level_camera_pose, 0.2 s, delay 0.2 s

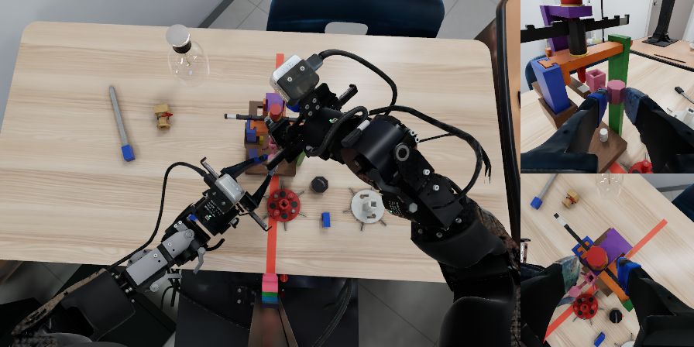R 30 480 201, -48 71 52, 73 1 68, 35. L 17 566 145, 72 -1 69, 69 3 -72, 16. Camera 762, 0 98 22, 100 0 0
R507620300452571552573501568035 L504641286572499569569503428016

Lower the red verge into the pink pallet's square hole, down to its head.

R507621301452571551573501568000 L504641286572499569569503428000
